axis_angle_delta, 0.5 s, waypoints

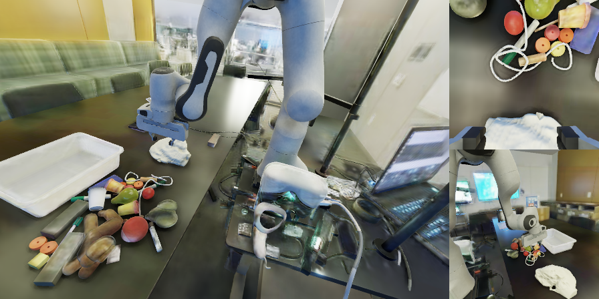R 477 70 179, 10 -6 -99, 99 12 9, 59. Camera 99 640 587, 16 -83 -54, -95 -28 14

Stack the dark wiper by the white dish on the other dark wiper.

position: 6.7 19.9 -4.2; rotation: -0.76 -0.38 0.52 3.1; gripper: 5.9
